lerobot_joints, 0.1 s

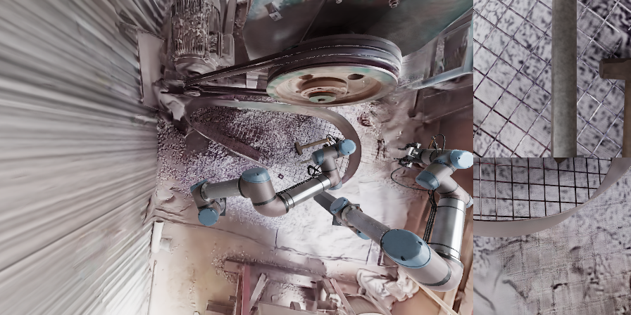R joints 52 -89 118 -119 -90 67, 435 -626 634, 0 0 -100, 97 -26 0, 54. L joints 24 -36 57 -110 -103 3, 390 -256 516, -22 -8 -97, 91 36 -23, 18. Camera 452 265 1723, -9 4 -99, 7 -100 -5
{"right_j1.pos": 51.7, "right_j2.pos": -89.0, "right_j3.pos": 118.1, "right_j4.pos": -119.1, "right_j5.pos": -89.5, "right_j6.pos": 67.1, "right_grip.pos": 62, "left_j1.pos": 23.7, "left_j2.pos": -36.2, "left_j3.pos": 57.2, "left_j4.pos": -109.8, "left_j5.pos": -103.3, "left_j6.pos": 3.3, "left_grip.pos": 21}

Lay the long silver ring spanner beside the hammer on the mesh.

{"right_j1.pos": 51.7, "right_j2.pos": -89.0, "right_j3.pos": 118.1, "right_j4.pos": -119.1, "right_j5.pos": -89.5, "right_j6.pos": 67.1, "right_grip.pos": 63, "left_j1.pos": 23.0, "left_j2.pos": -32.6, "left_j3.pos": 58.7, "left_j4.pos": -114.9, "left_j5.pos": -103.7, "left_j6.pos": 2.7, "left_grip.pos": 0}
